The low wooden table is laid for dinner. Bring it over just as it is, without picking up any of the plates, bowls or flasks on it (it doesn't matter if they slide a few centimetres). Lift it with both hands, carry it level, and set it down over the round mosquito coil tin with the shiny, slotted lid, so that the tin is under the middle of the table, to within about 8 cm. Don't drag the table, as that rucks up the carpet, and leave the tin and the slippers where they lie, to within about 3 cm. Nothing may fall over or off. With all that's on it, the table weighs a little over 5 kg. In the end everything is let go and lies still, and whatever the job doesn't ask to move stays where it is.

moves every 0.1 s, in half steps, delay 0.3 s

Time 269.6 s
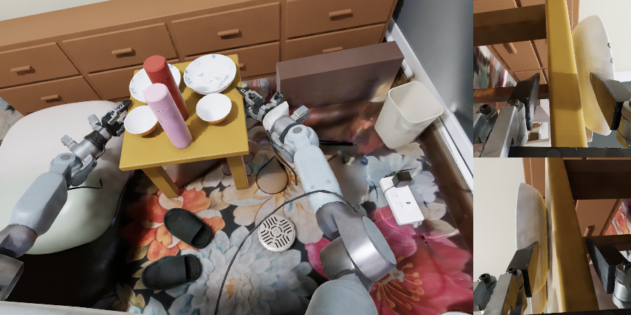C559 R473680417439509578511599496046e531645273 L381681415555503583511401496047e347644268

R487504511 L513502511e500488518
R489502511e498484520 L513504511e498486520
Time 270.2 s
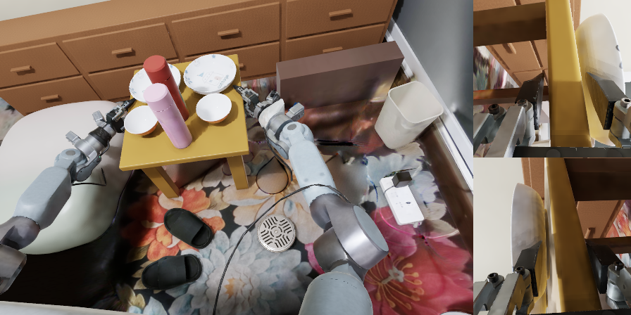C559 R470681421439510579511599496038e529643277 L384681418556503583511401496039e348642273

hold
L504502500
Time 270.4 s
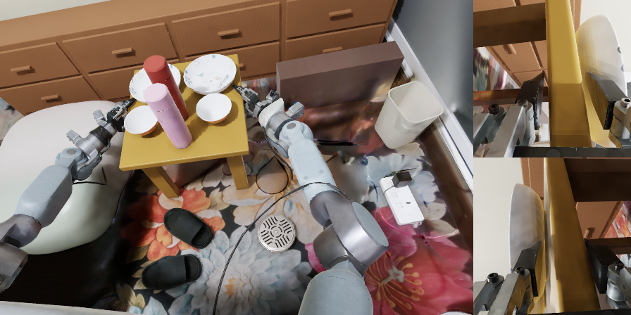C559 R470681421439510579511599496038e529642278 L384681419556503583511401496039e348642274

L504502500
hold
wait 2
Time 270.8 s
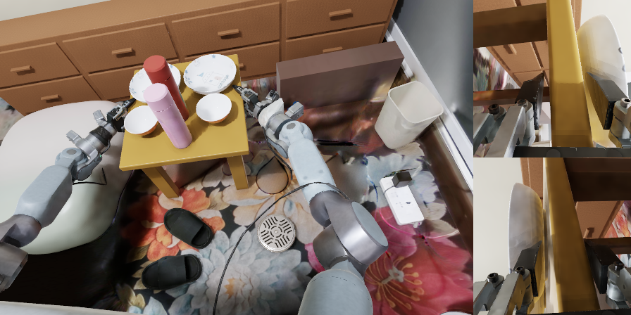C559 R470681421439510579511599496038e529642278 L384681419556503583511401496039e348642274

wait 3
R500500500500500500461 L500500500500500500461
R500500500500500500461 L500500500500500500461
R500494500502500502470 L500498500500500500473
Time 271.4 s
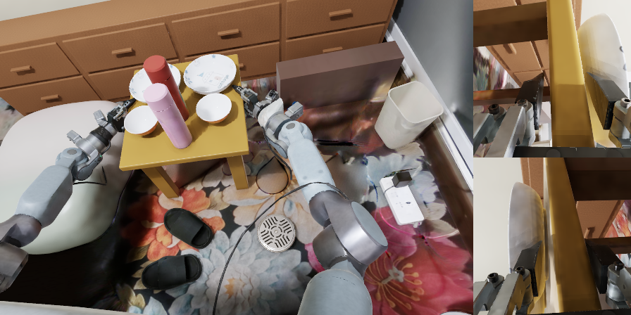C559 R470681421439510578511599496038e528642278 L385681419556503583511401496039e349642274

R500494500502500502470 L500498500500500500474
R500494500500500502470 L500498500500500500474
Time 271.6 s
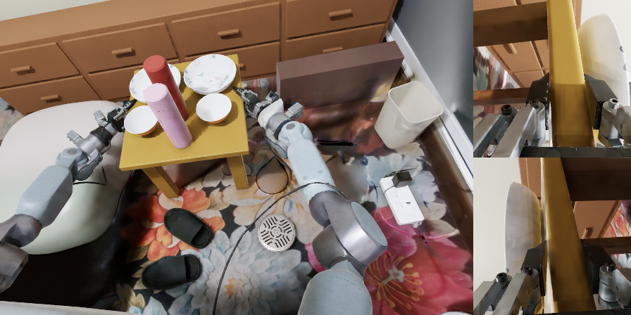C559 R470682421439511579511599496030e528642278 L385681419556503583511401496027e349642274

R497474506504500504490 L501480506504500498490
R493452513509500505490 L501460510508500495490
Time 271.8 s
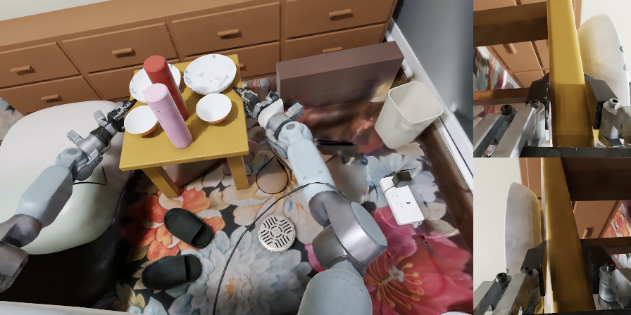C559 R470682421439510579511599496030e528642278 L385681419556503583511401496027e349642274

R491434517511498507490 L499442516511500493490
R488414523515498511490 L500426520513500491490
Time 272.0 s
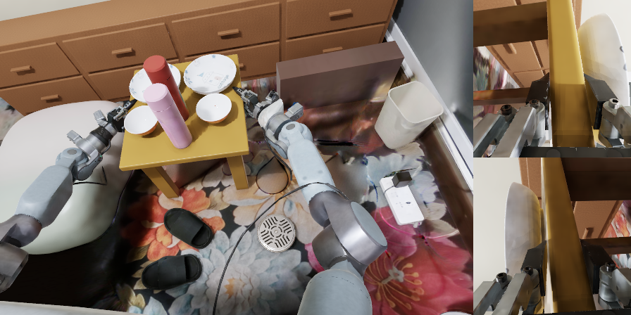C559 R470682421439510579511599496030e528642278 L385681419556503583511401496027e349642274

R488398523515498511490 L500410520513500491490
R490382523515500511490 L500392522515498493490
R490362521515500511490 L500372520517498492490e467478495
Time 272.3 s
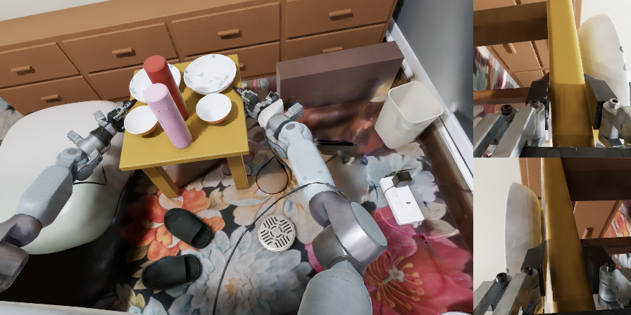C559 R470682421439510578511599496030e528642278 L385681419556503583511401496027e349642274

R491354517515500513490e536482501 L502360518517500490490e463474493
R495352510515500511490e540480496 L505358510515502491490
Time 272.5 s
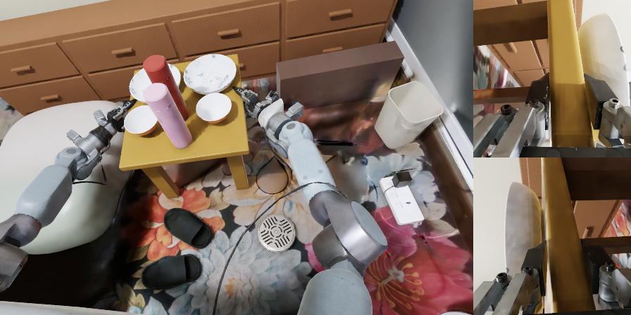C559 R470680421439511578512599496030e530642278 L385680419556504583511401497028e347642273

R499354506515500507490 L509358505515500493490
R502350498515500509490 L512354499515500493490
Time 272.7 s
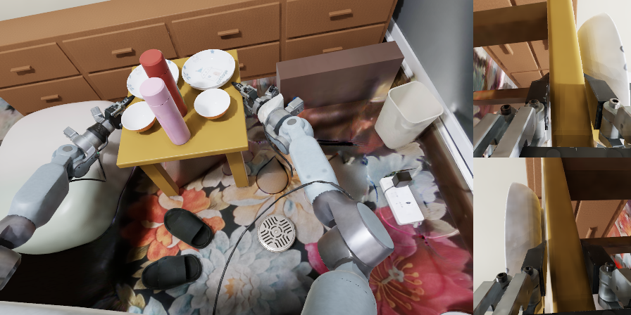C559 R469673421439509578510599496029e533641277 L384673419556503583511401496027e344640272

R507350491515500511490 L514350497515500491490
R515356485515500511490 L521358490515502491490
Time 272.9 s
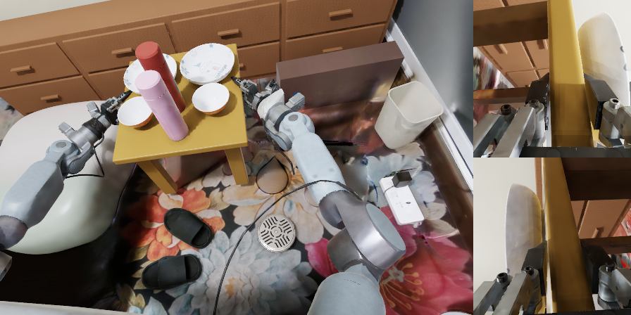C559 R471668420439510579512599496029e537640275 L385668418556504583511401497028e341639270

R518364478513502511490 L525364484517502492490
R523380468513502511490 L528378477515502493490
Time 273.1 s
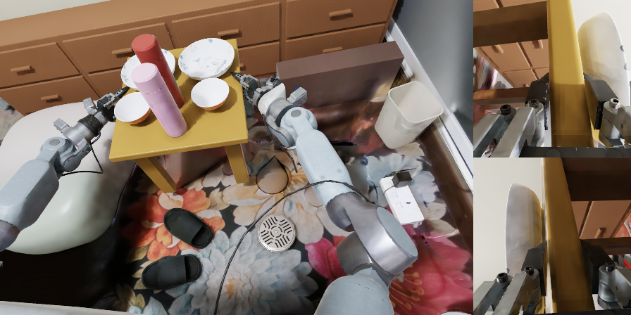C559 R472661419439510579511599497029e541640272 L387662417556504583511401497028e338637267

R529390461515502509490 L534392471515504491490e472480478
R538406454515502509490 L543408464515504491490e476484476
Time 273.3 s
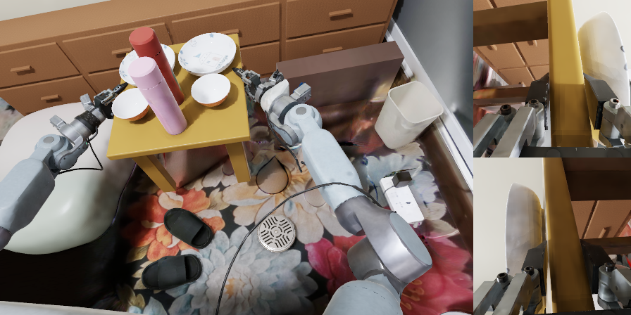C559 R474656416440510579511599496029e545640269 L389656414557503582511401496028e335636264

R542418450513504509490 L547418460515504493490
R549426441513504507490 L552426453513504493490
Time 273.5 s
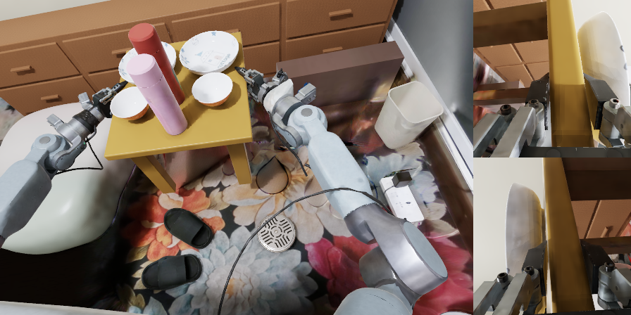C559 R477653411440509580511599497029e549640264 L392653411558503582511401496028e333635261

R553428437513504507490 L556426449513504493490
R556426433513504507490e543492422 L561424444513506493490
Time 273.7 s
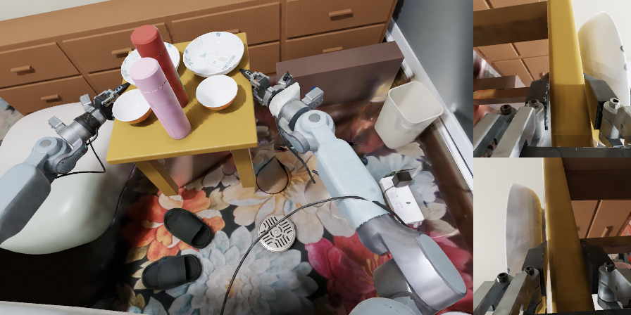C559 R482652405441509580510599497029e554639258 L397653406559503581511401495028e331634258

R558424429513506507490e543488416 L563422442513506493490
R562426424515506507490 L567422440513506493490e495506466
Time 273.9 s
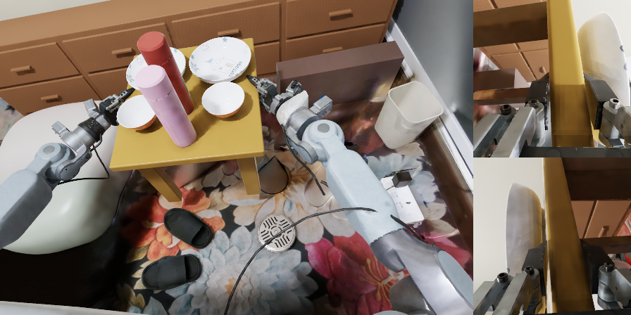C559 R487653398442509581511599496029e559639250 L402654400560503580511401496028e329634255

R565428422515506507490 L571424435513506493490e499510466
R565428422514506505490 L572424433515506491490
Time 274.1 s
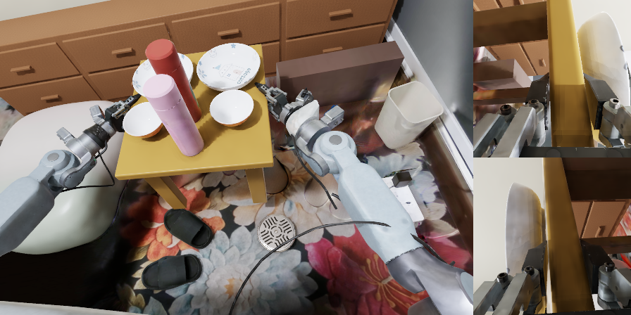C559 R493653389444510582510599495029e564637241 L408654393561504579511401496028e328634251

R563428422514506505490 L572426433515506491490
R563430422514506505490 L572424433513506491490
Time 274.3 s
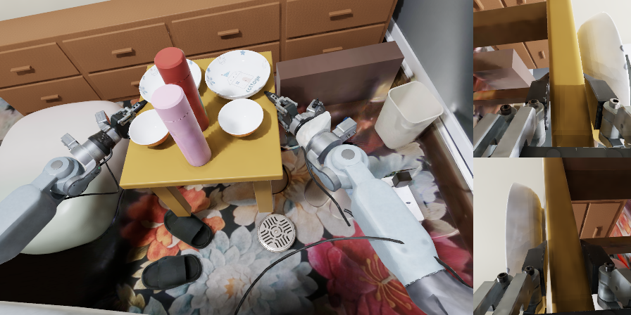C559 R498653383445510583510599495029e567635234 L413654388562504578511401496028e328634248

R563434422512504505490 L574428433513506491490
R562438426512504503490e536412433 L572432433513506493490
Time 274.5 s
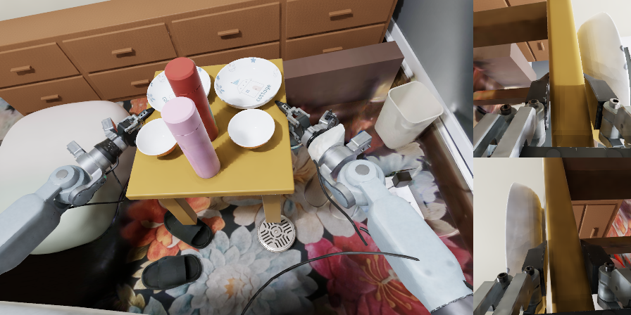C559 R506653371447509585510599495029e574627223 L421653378564503576511401495028e328635244

R560442428512504503490e531400443 L572434433513506493490
R554444433512504503490 L569436438511506493490
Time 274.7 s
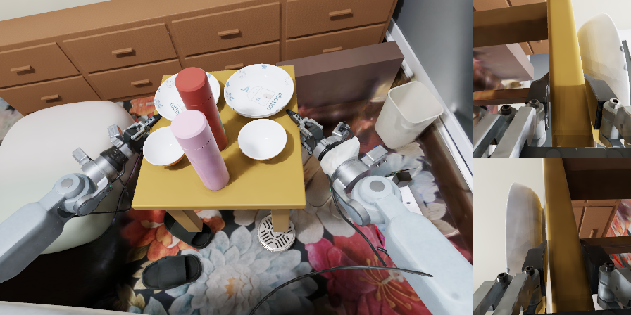C559 R513652362449509586509599495029e578619215 L428653371566503575510401495027e327636241

R553446437512504501490 L565438440511506491490e514520477
R545454444512504501490 L559442445511506491490e518524476
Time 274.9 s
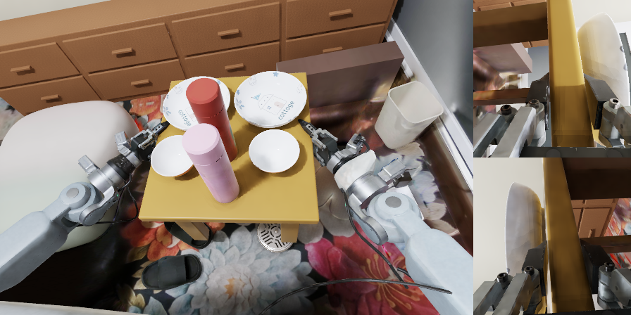C559 R520652353450509586509599495029e582609210 L435653364567503574510401494027e328636239

R542462450512504501490 L556448449511504491490
R534476459510502501490 L548460456511504493490
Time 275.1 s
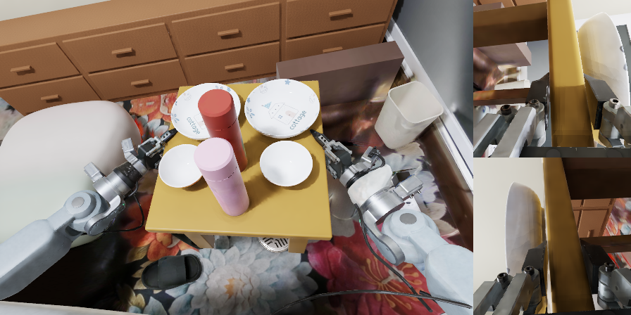C559 R526652345452509587509599495029e585595209 L441653357569503573510401495027e329638237

R531492463510500501490e500448542 L545474460511504493490
R527508465508500503490 L541488466511504493490
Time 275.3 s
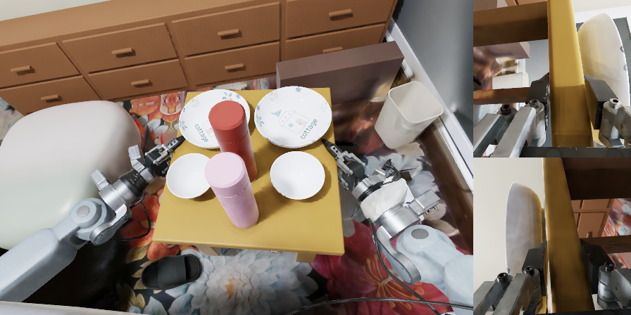C559 R531652339454508588509600496028e587582214 L447653352570502571509401494027e330640234

R524514472508502501490 L538492471509502491490
R519518482508500501490 L530496479509502491490
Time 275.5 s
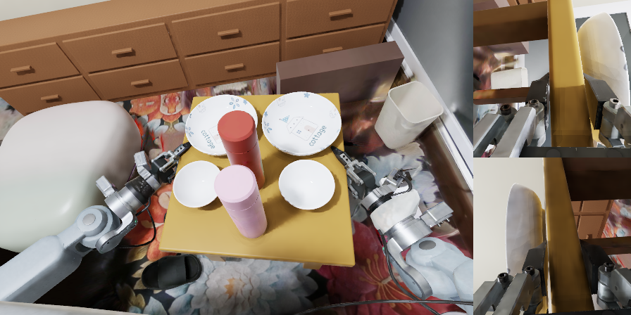C559 R535654334455507589509599496028e587575218 L450656347571503571510401494028e332641233

R515518489510500503490e493572438 L527496486511502491490
R512516499510500503490 L524494494511502489490
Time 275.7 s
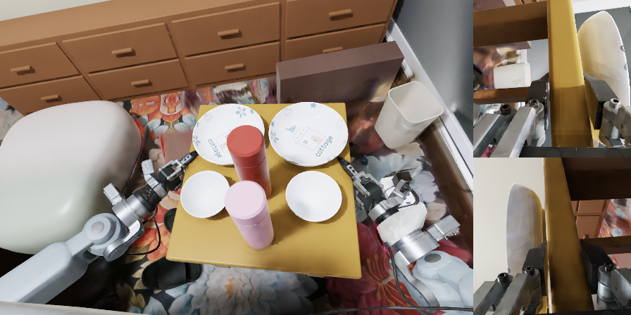C559 R538659329456508589510599496028e587577217 L454661344571503570510401494028e334643231

R509512507510500503490 L520492498511500489490e529526489
R505508512510500503490 L514486503513500491490e527524490
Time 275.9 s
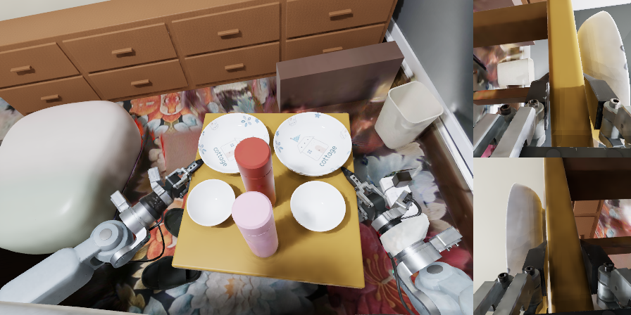C559 R539664327456508589510599495028e587582213 L455665342572504570510401495028e335644230

R501504514512500503490 L512484505511500491490
R500494518512500501490 L509474509511500489490
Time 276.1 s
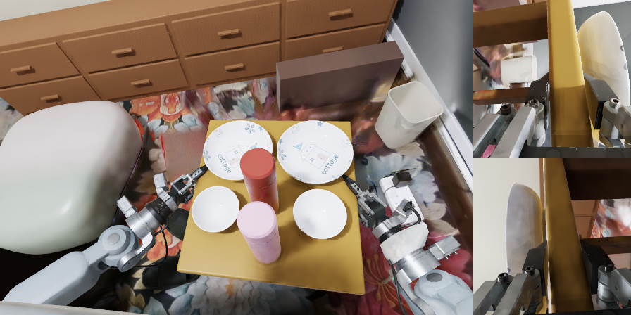C559 R541669325456508590509599495028e585590206 L457671340572504569510401495028e337646230

R500486520510500501490 L509466509511500489490
R500476520510500503490 L509458509511500491490
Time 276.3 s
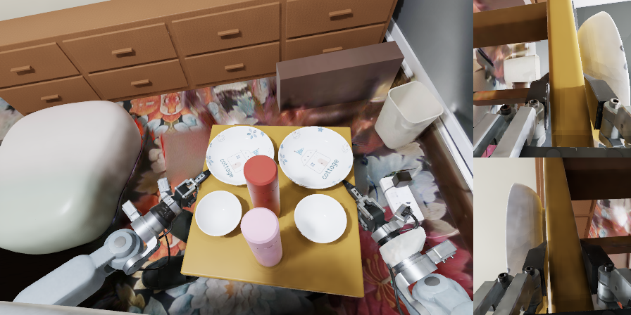C559 R541676324457508590509599495028e583598202 L458677340572504569510401494028e340649228

R500472518508500503490 L509454509511500491490
R501472516508500501490 L509456507509500493490
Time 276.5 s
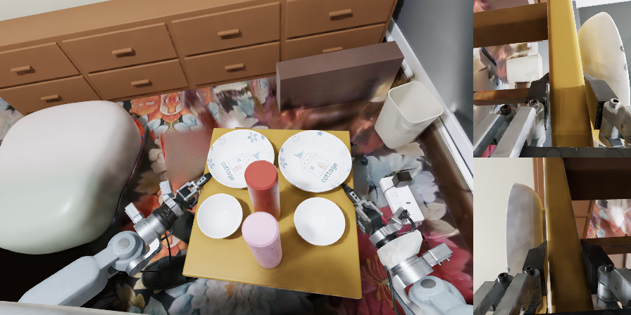C559 R541678324457508590509599495028e582602201 L457680340572504570510401495028e341649228

R499478514506498499490 L507462505507500493490
R499488510504498500490 L504474504506502495490
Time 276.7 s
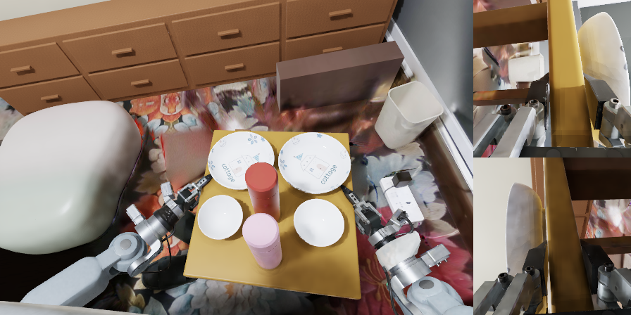C559 R541680324457509590509599495028e581603200 L457681339572504570510401495028e341650228

R498494504502500500490 L502484502504502498490
R498500500500500500490 L500492502502500500490
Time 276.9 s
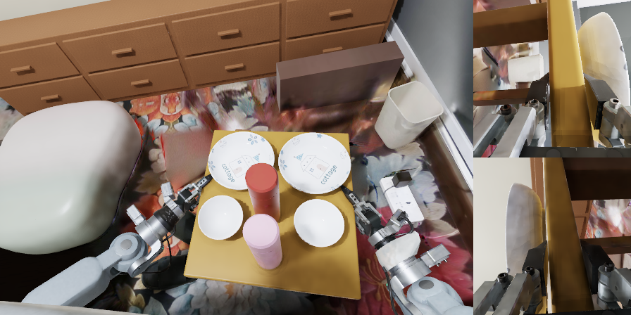C559 R542680324457509590509599495029e581604200 L458682339572504570510401495028e341650228

R496504498498498500490 L498500500
R494500501
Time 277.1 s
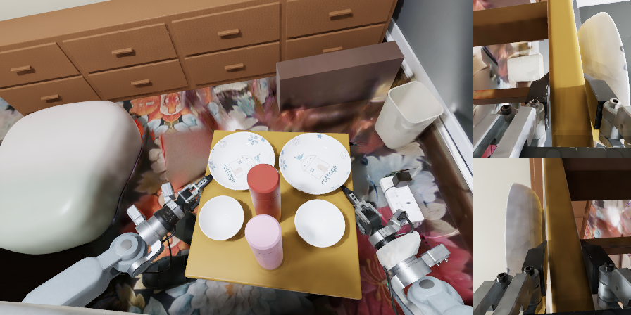C559 R542681324457509590510599495029e581604200 L458681339572503569510401495027e341650228

R494498501 L496498502
R494498501 L496498502
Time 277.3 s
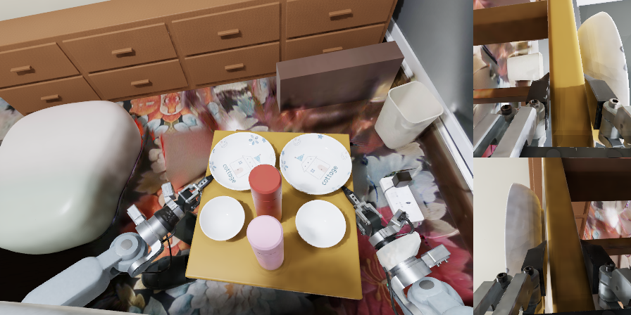C559 R542682324457510590510599494030e581604200 L458681339572503569510401494027e341650228

R494498501 L496498502
R494498501 L496498502
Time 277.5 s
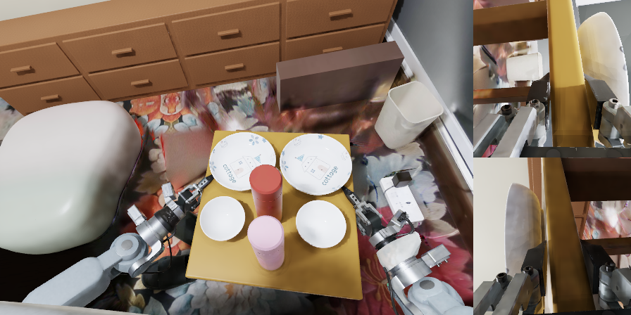C559 R542682324457510590510599494030e581604200 L458681339572503569509401494027e341650228

R494498501 L498498502
R494498501 L498500502
R494498501
R496498500
R496498500
R494498501
R494498501
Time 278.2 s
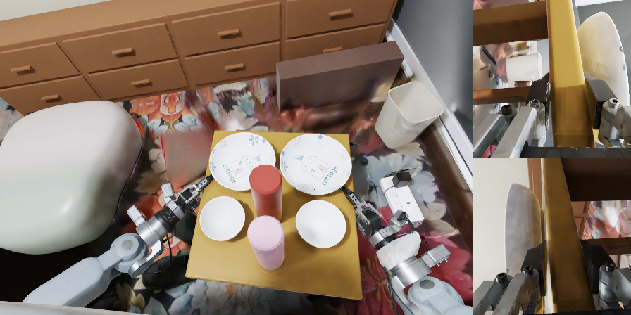C559 R542682324457510590510599494030e581604200 L458681339572502569509401494027e341650228

R496498500
R496498500500500500514 L498500502498500500514
R496498500500500500509 L498500502498500500512
R496498500500500500507 L498498502500500500510
L504500496
R504502500 L504502496
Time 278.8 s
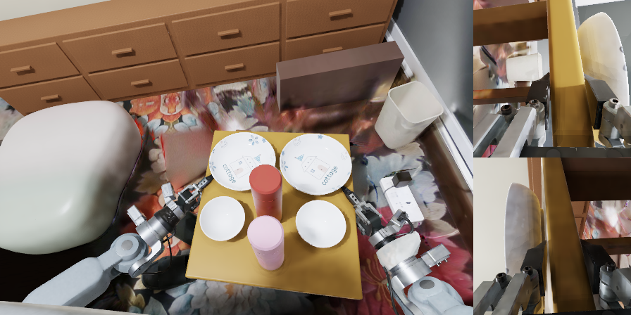C559 R541681324456510590510599494034e581604200 L458681339572503570509401494031e341650228

R504502500 L504504496
R506502499 L504504496
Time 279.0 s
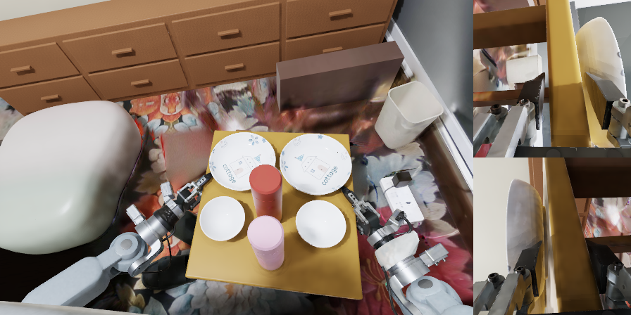C559 R541681324456510589509599494038e581604200 L457681340572502570509401493037e341650228

R518500474500500500508 L484502475498502500509
R530498449500500500508 L464502457498502500509
R538498434500502498518 L455502444498502502519
R535500437498502498514 L459498445498502500514
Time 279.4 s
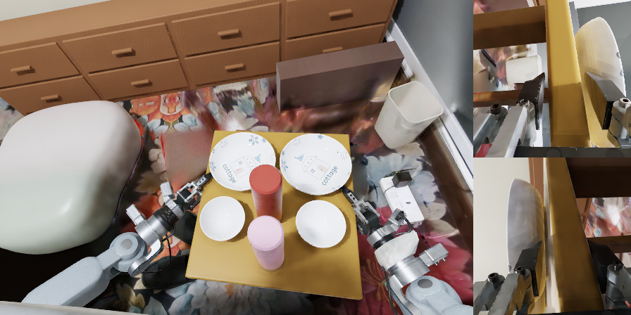C559 R541680322456509589509599495040e582602200 L456680339572502570509401493040e340648227

R527500443496500498509 L466496453498502498509
R522500456 L473500462
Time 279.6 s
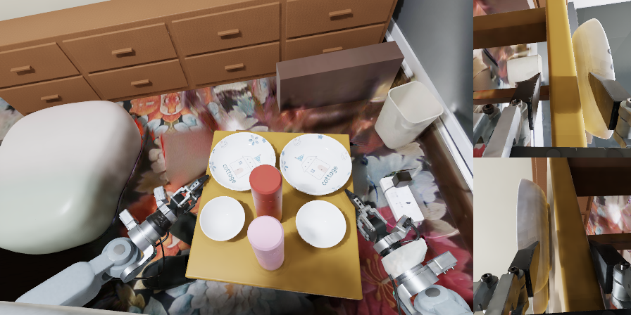C559 R544679318456508589509599495047e583599201 L452681335572502570510401493047e337645225

R517496466 L479496470
R516494473 L486492475
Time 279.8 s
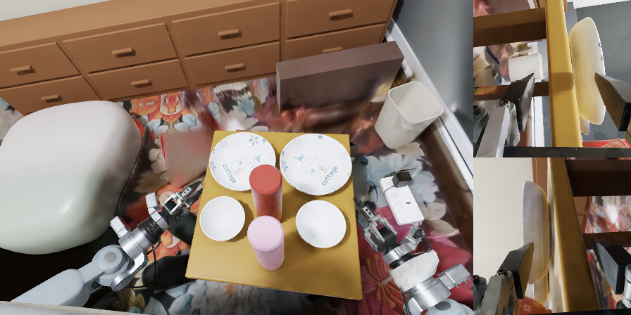C559 R548678311456509589509599495058e584592203 L446680330572502570510401493058e332640222

R512494477e505476516 L490490479
R510498481 L492494481e493486485
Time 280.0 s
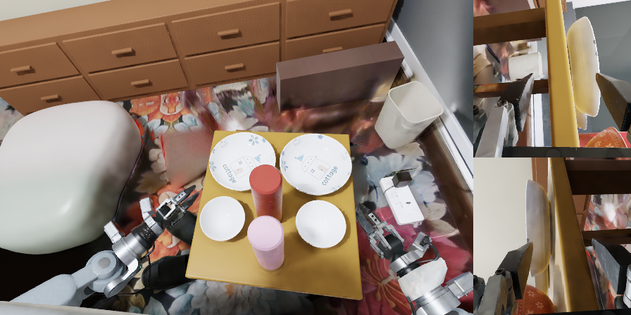C559 R549678308456509589509599494058e585589205 L444679328572502570510401493058e330638220

R509496485 L493496485e495488484
R509496487 L495496484
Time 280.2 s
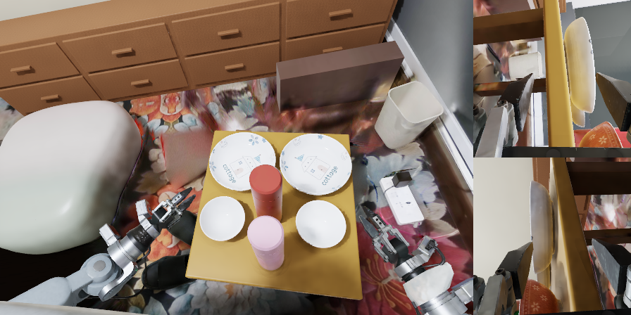C559 R550677305456509589509599494058e586586207 L442678325572502570510401493058e328636219

R507498485 L495496484
R509500483 L495496484
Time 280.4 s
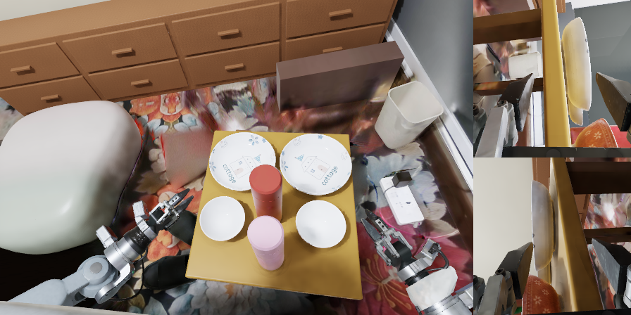C559 R551676304456509589509599494058e586584209 L441677324572502570510401493058e327634218

R507500485 L497498488
R503504492 L501500492
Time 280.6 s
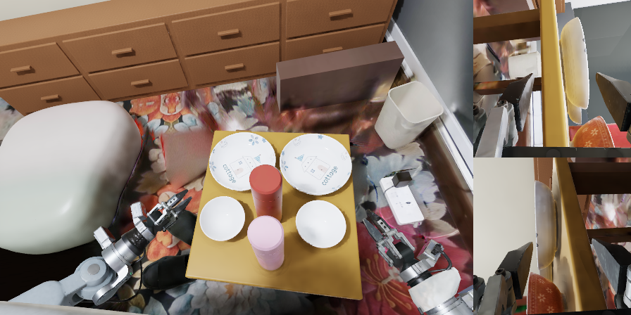C559 R551675303456509589509599495058e587582211 L440677323572502570510401493058e327633217

R501506494 L503502494
R504506496 L503504494
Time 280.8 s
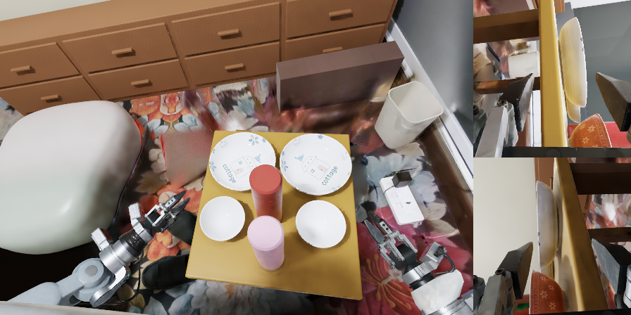C559 R552674302456509589509599494058e587581213 L439676323572502570510401493058e326632217

R504504496 L503504494
R504504496 L504502496
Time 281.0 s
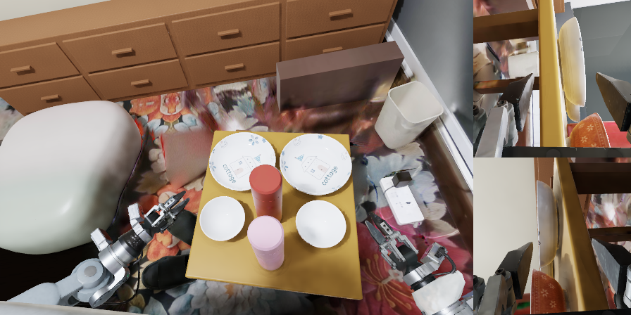C559 R552674302456509589509599494058e587580214 L439676323572502570510401493058e326632217

R504504498 L504502496
R504504498 L504502496
R504504498 L504504496
R504504498 L504504496
R504504498 L502502496
R504504498 L502502496
R504504498 L502502496
R502502498 L502502496
L502502498
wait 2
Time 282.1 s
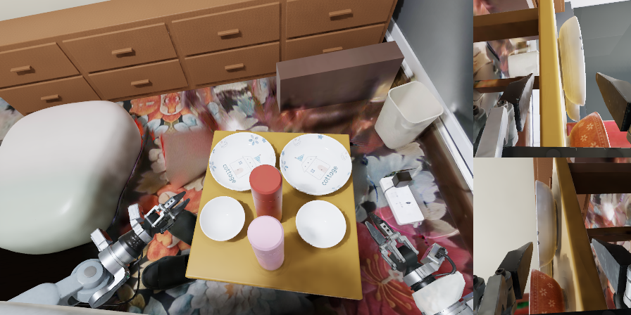C559 R552675302456510589510599494058e587580214 L439676322572502569509401493058e326632217

hold
hold
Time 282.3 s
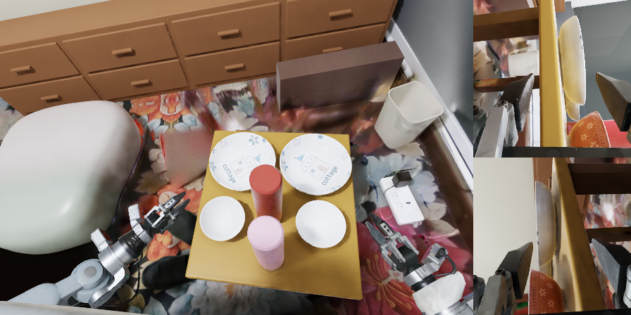C559 R552675302456510589510599494058e587580214 L440676322572502569509401494058e326632217

hold
hold
